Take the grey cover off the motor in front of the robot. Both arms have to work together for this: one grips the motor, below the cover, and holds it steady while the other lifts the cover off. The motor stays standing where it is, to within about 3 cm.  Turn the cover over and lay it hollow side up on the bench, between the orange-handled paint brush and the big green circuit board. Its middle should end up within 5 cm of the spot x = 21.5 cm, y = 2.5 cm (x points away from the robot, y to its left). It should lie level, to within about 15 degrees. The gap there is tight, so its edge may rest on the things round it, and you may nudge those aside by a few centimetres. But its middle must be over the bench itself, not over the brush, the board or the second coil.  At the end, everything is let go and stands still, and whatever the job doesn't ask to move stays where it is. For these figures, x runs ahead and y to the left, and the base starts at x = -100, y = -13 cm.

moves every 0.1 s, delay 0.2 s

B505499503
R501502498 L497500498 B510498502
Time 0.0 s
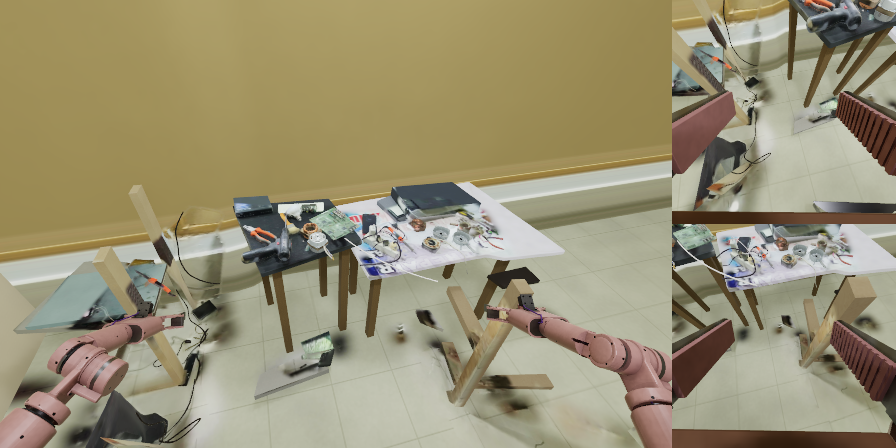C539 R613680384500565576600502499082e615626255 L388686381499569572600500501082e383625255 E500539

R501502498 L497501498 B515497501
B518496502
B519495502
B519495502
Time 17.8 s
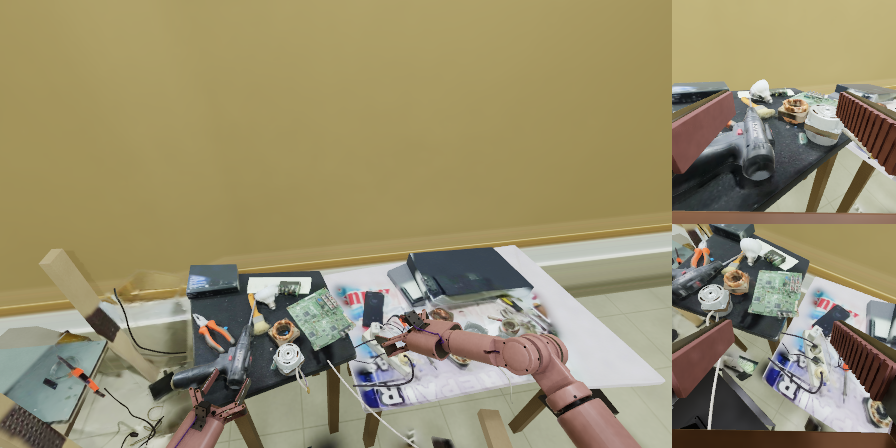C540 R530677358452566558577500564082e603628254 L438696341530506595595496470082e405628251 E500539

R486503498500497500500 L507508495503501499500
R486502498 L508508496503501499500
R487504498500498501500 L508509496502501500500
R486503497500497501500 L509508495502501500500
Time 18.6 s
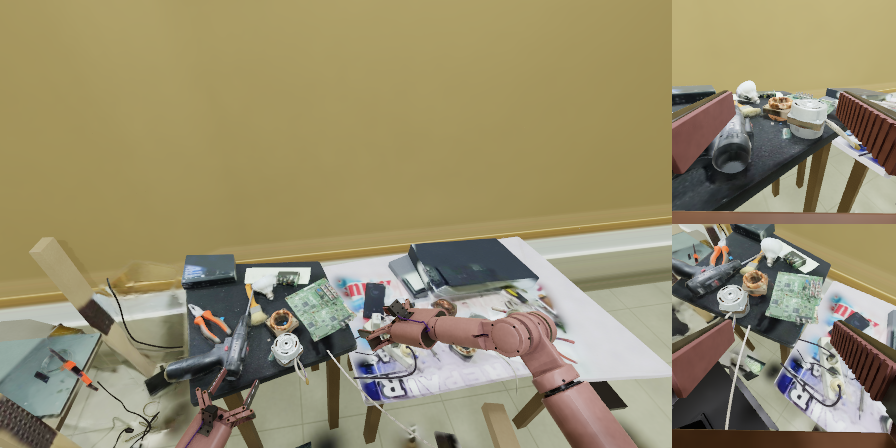C539 R520667363446566552570500571082e599628268 L447690344532498595595497468082e410628254 E500539

R486503497500498500500e490517508 L509507499503501500500e501519487
R486504498500497500500 L507511497502501499500e500521482
R487504498500497500500 L505510496503501499500
R486504498500497500500 L507510496
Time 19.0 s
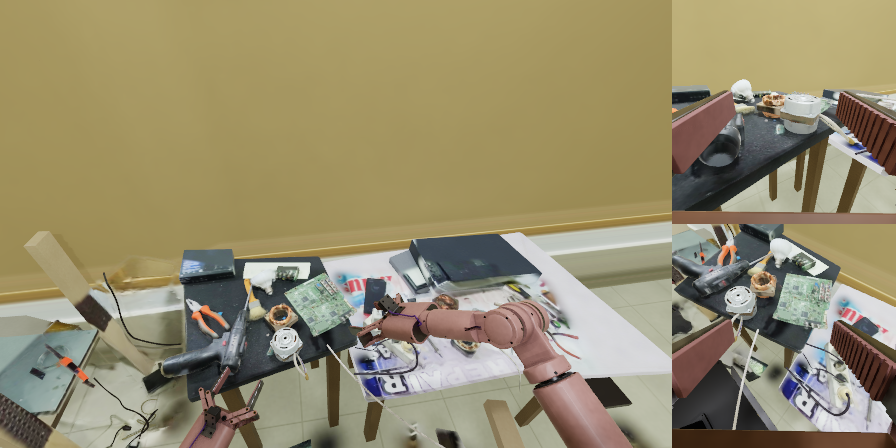C539 R513661360445566552569500573082e594626267 L448686342535495594594497465082e408627253 E500539

R487504498 L507510497502501500500
R487503498500498500500e490512506 L508508499503501500500e502516509
R486505499500497500500 L505512499e501518504
R486504499 L507511499502502499500
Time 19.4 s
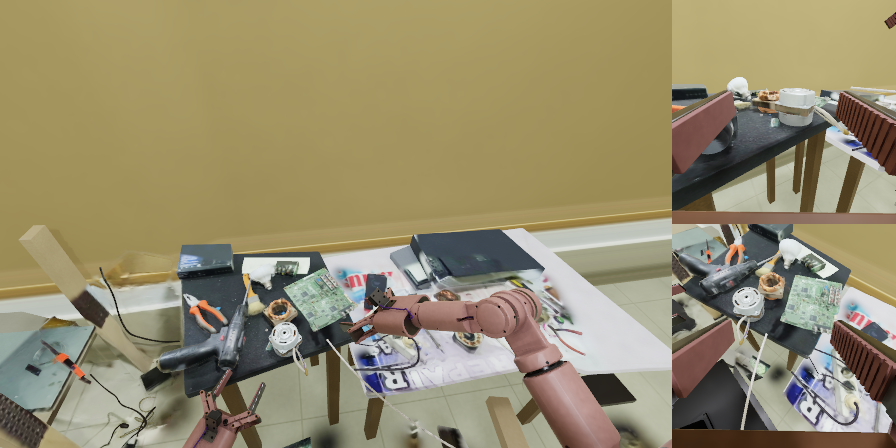C539 R511653360444566549566500575082e594622271 L453681340535492593594497465082e412624254 E500539

R487504498500498500500 L505511499
R486505498500497500500 L505512499502501500500
R486504499500497500500 L505511499
R487505499 L505512499502501500500
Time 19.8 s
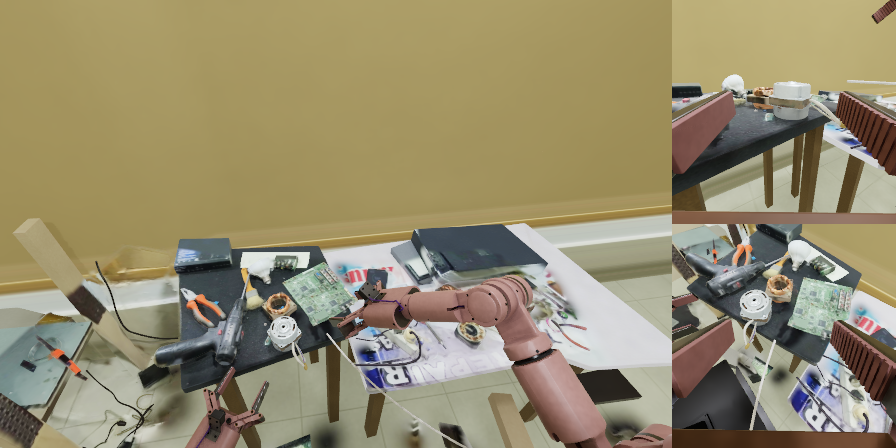C538 R502648360442566547563500578082e586621275 L453679341536489592593498463082e409625257 E500539

R488505499501498501500 L505510499
R487506499 L503512500502501499500
R487506499500498500500 L503511501e498518496
R487507500 L503513502e498518495
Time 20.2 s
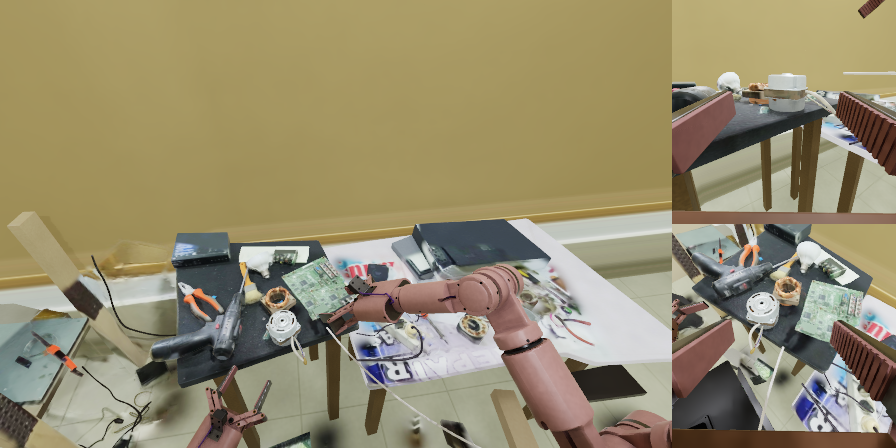C539 R495645358440566545560500580082e581620277 L453678338537486592593499463082e409627254 E500539

R488507500500498500500 L501512501501500500500
R487507499 L502512501502501500500
R487507500500498500500 L502512502
R487507500 L502512502502501500500
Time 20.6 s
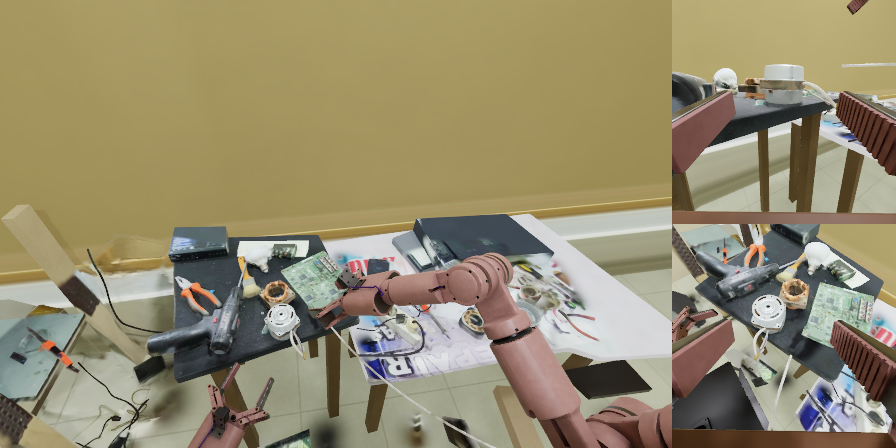C539 R495642358438566543557500582082e583619280 L460677339537484591592498462082e414628253 E500539

R489506500500498500500 L502511501
R489508501 L501506501501500500500
R489509502 L501498501502500499500
R490509501500499500500 L501495501
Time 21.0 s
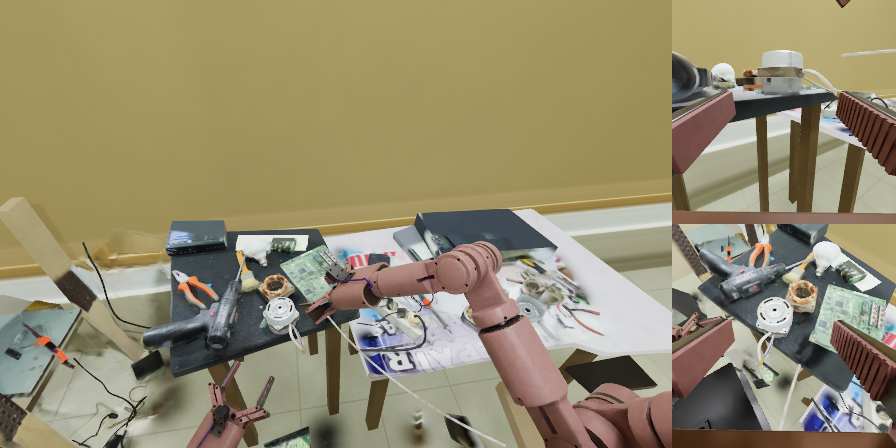C539 R487636358438566542556500583082e576614282 L458673340539482590592499460082e410626255 E500539

R491509501 L501497501e496503491
R492508501 L500496501501500500500e495503489
R492507501500499500500 L499497499502500499500
R493507501 L500497500
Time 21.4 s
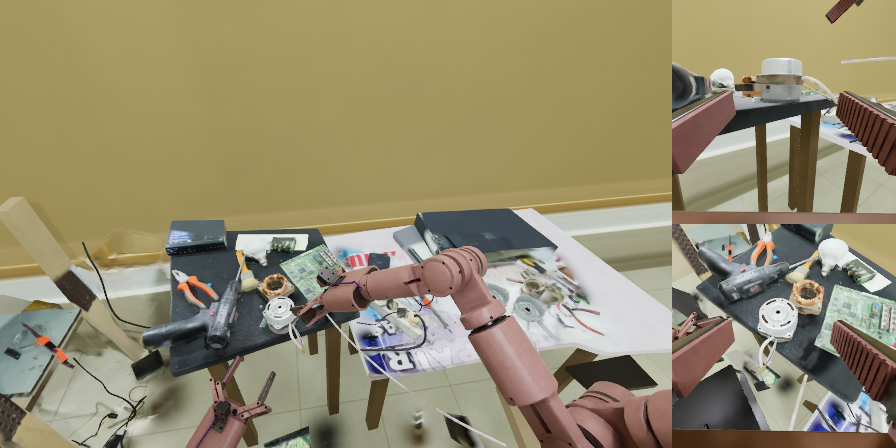C539 R483640359437566541555500583082e574613282 L458671341539480590592499460082e410626255 E500539

R494507501 L501498501e496503492
R495505501 L500498501e494504488
R495504501500499500500 L501497499e499502492
R495504500 L499499500501499500500
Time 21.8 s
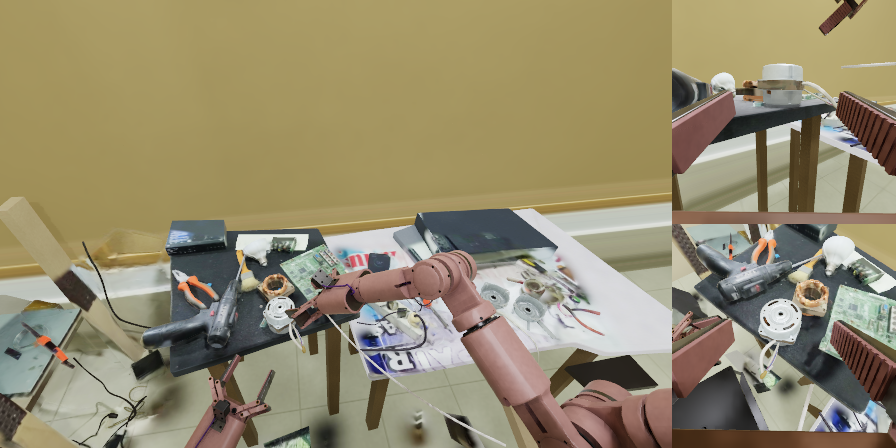C539 R480642360437566541555500584082e573613282 L459669341539478589592499460082e410626257 E500539

R498502500 L499498501
L503495503e493504490
L501495502501500499500e491504486
L499497499
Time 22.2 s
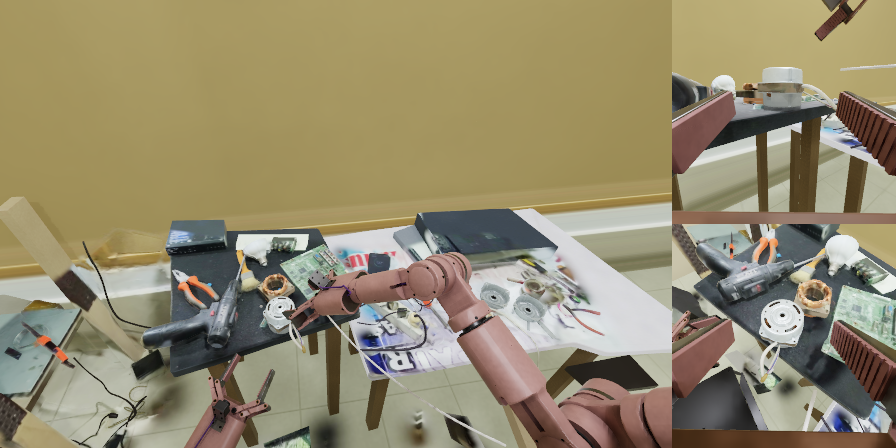C539 R479643360437566540554500584082e573612283 L459668342538477589592499460082e410626256 E500539

L502497501e498502490
L500497501e499502491
L499498501
L500498501501500500500
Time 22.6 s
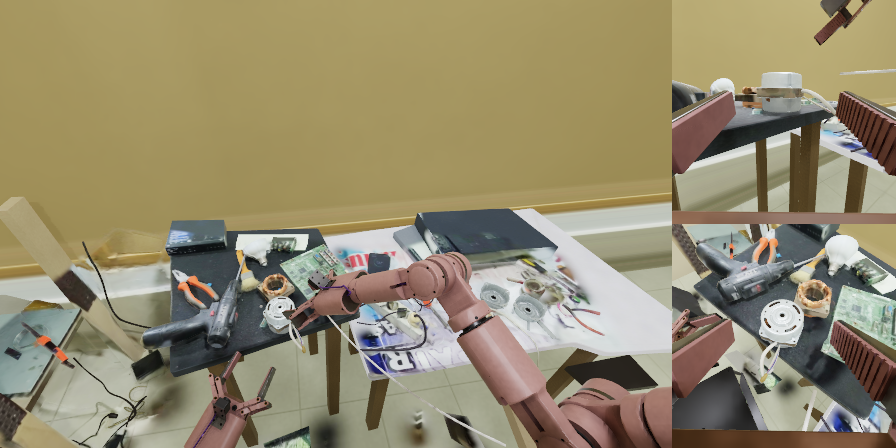C539 R479643360437566540554500584082e572612283 L459666342538476589592500460082e407626253 E500539

L500498501
L501498501e497503496
hold
L500499500
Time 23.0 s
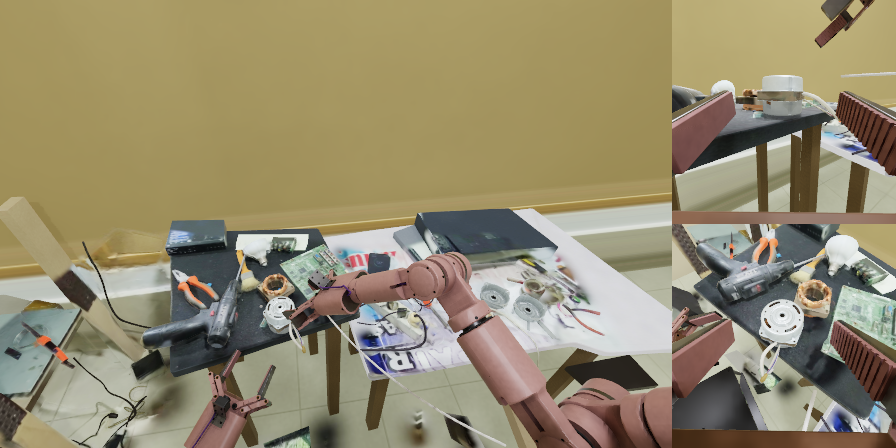C539 R479643360437566540554500584082e572612283 L459665343538475589592499460082e407626252 E500539

L500498501
L500498501501500500500
L501498501
L501498501
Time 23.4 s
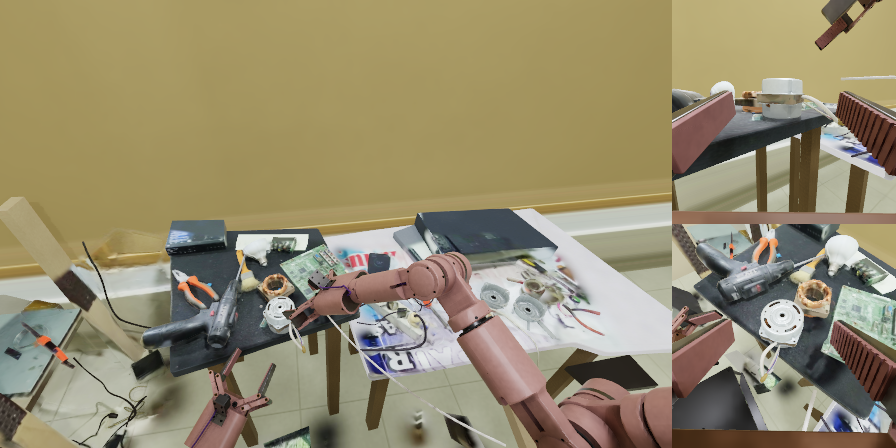C539 R479643360437566540554500584082e572612283 L459664343538475589592499460082e406626250 E500539

L500498500
hold
hold
hold
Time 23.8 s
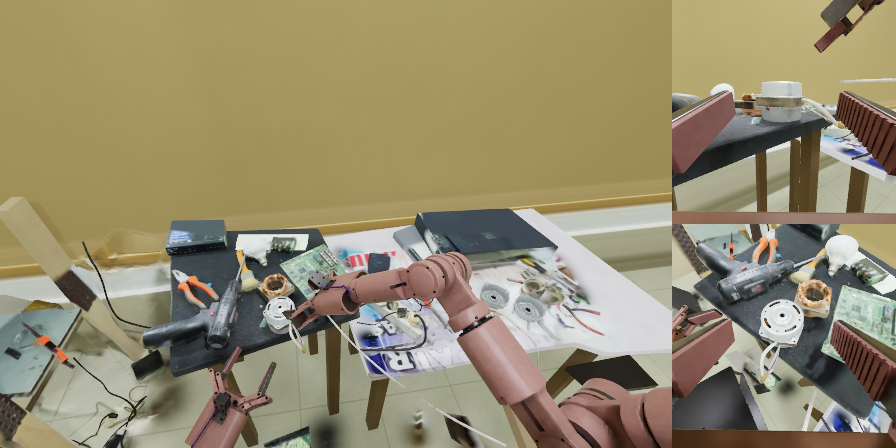C539 R479643360437566540554500584082e572612283 L459663343538475589592499460082e406626249 E500539

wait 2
R498505501 L501502505493499502500e492498468
R495510503 L502503510486498505500e490493442
R494510503 L498503509485497506500
R495509502 L500504510485498505500
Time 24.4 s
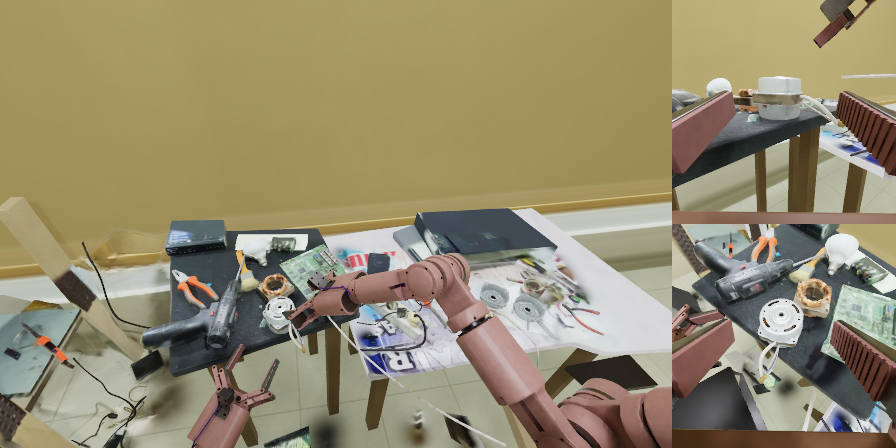C539 R478645361437566541554500584082e572612283 L461664345539483591592499461082e404626242 E500539

R497506501 L499501506491498503500
R497504501 L500502507493498502500
R497504502 L503504512492499503500
R497505502 L503502513492499503500e510497496
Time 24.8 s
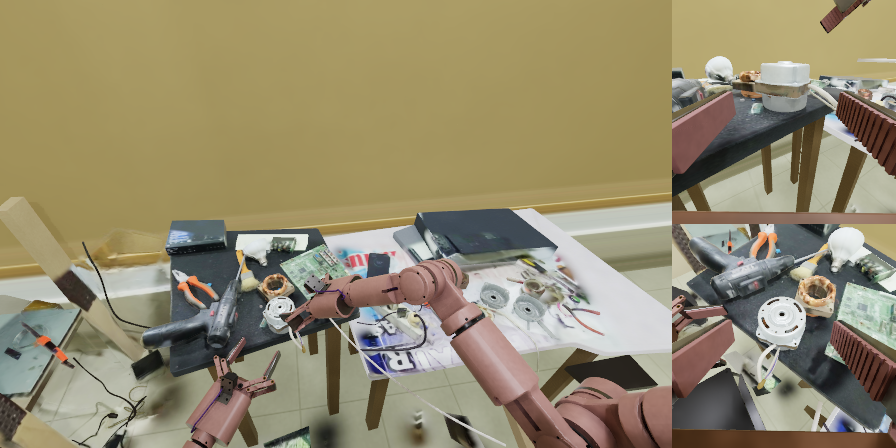C539 R476648361437566541554500584082e572612283 L461665349537500593593499463082e406622227 E500539

R497505501 L503502513492499502500e513497498
R498503500 L502500507496499501500
R499503501 L502501508498499501500
R498504501 L504504511498500501500
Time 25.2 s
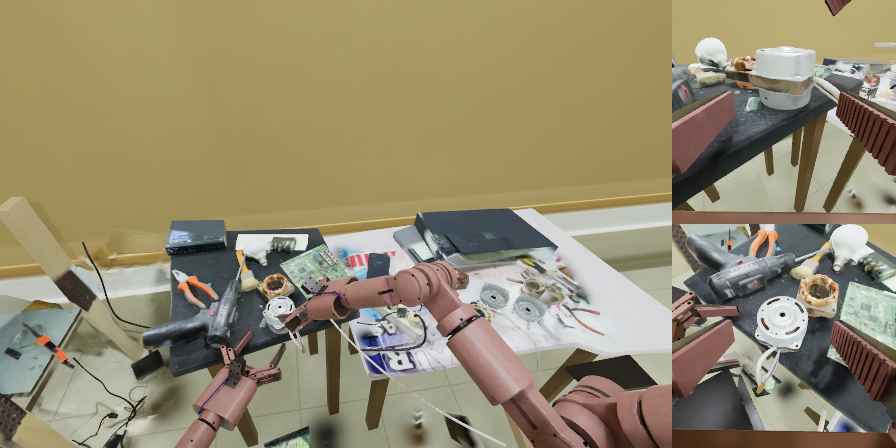C539 R475650362437566540554500584082e571611283 L463666354535514592593499464082e412620225 E500539

R498504501 L504503512498500500500
R498503501 L504502512498499500500
R498503501 L503502511498499501500
R498502501 L503502509
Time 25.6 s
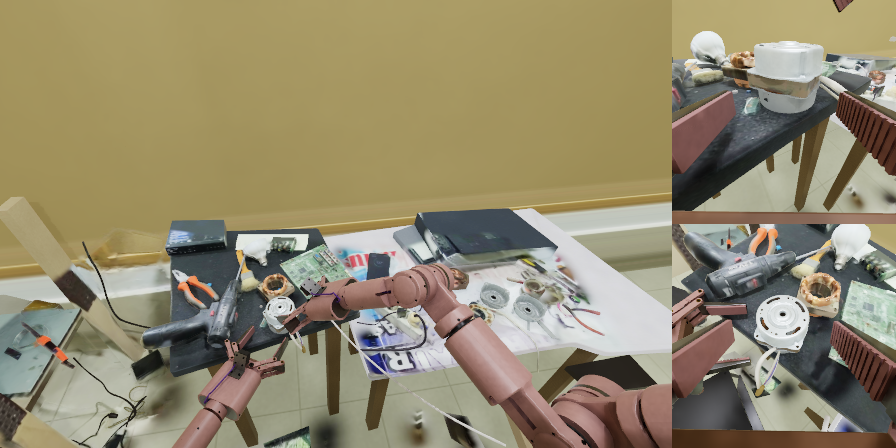C539 R474651363437566540554500584082e571611283 L464668358535518592594499465082e416620228 E500539

R499502500 L502501508498500501500
R499502500 L502501507
R499502501 L502501507e497504507
R499502501 L502502506e495505507
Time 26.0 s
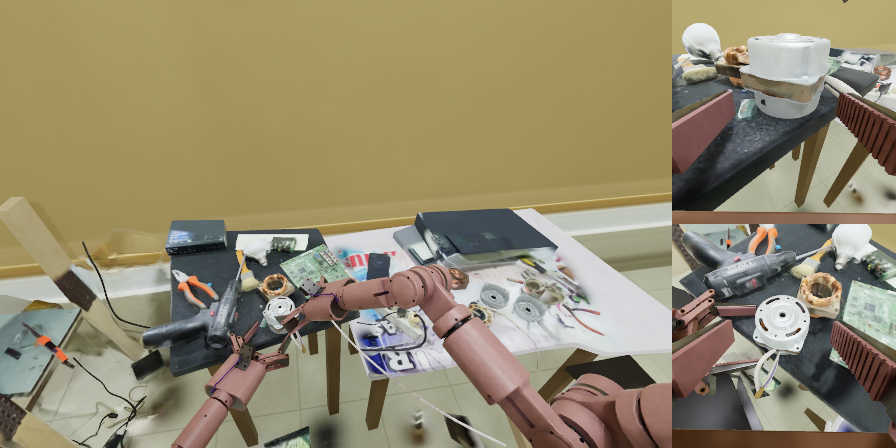C539 R474652363437566541554500584082e570611283 L465669362534521592594499465082e419619230 E500539

R499502500 L502500506
R499502500 L501500506
L501501505
R499501501 L502501504
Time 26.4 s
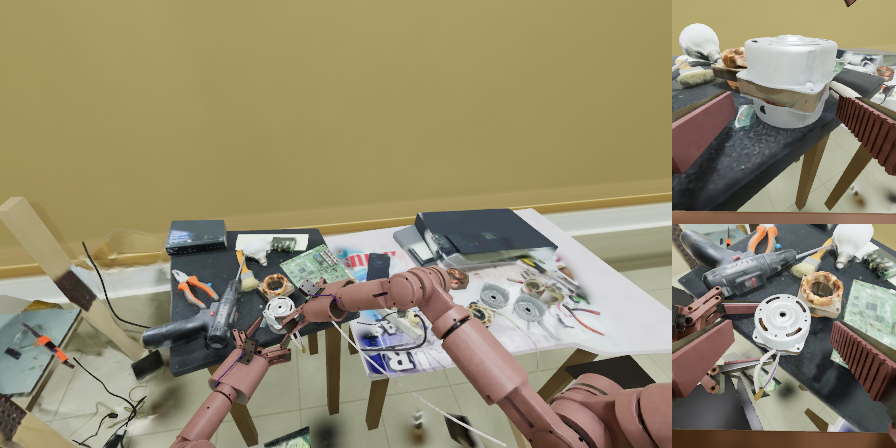C539 R473653363437566541554500584082e570610283 L466669364534521592594499466082e419620233 E500539

L502501504
R500501500 L501501503
R500501500 L501501503
R500502500 L501501503
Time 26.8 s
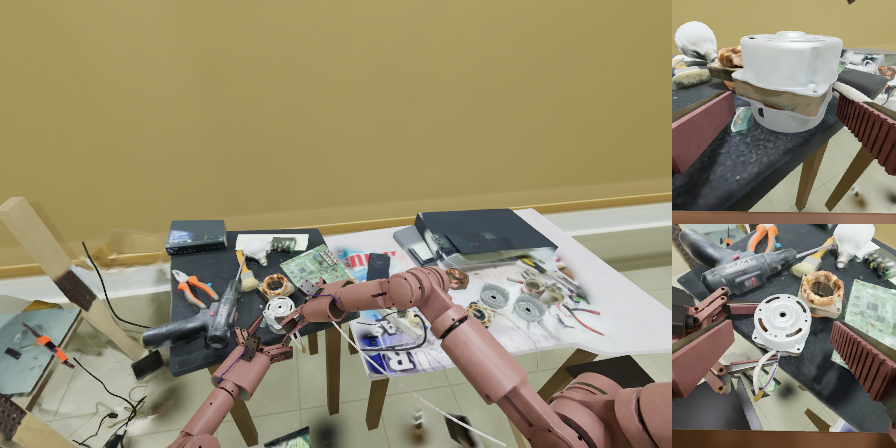C539 R473653363437566540554500584082e570610284 L467670366534522592594499465082e419620235 E500539

R499501500 L500500503
L500501502
R499501500 L501501502
R499502501 L501501502
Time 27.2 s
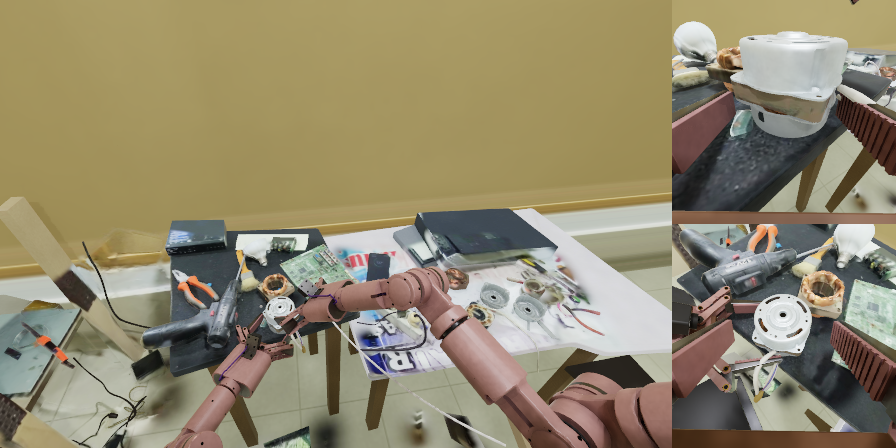C539 R473654363437566540554500584082e570610284 L467670367534521592594499465082e420621236 E500539

Re503499504 L501500502
L501501502
L500501502e495503503
L500500503e495503503
